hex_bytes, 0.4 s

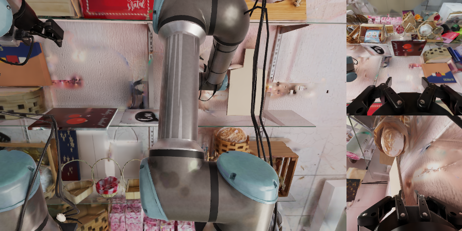R 262 267 1084, 80 46 38, -44 2 90, 40. L -388 57 699, -4 55 83, -100 -2 -4, 88. Camera 418, 1 38 93, 100 -2 0

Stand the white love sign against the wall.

83B7557918008008008BE78F80D8C180E8A77C9000
